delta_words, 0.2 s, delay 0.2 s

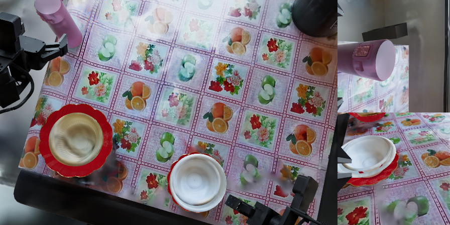R 161 885 -64, -57 75 33, 65 66 -38, 14. L -306 830 364, 23 53 82, 96 -1 -27, 106. Camera 991, 0 98 18, 100 0 0

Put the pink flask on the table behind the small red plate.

R right 0 tipaway 0 open 1 L right 13 down 27 away 39 tipaway 0 open 1
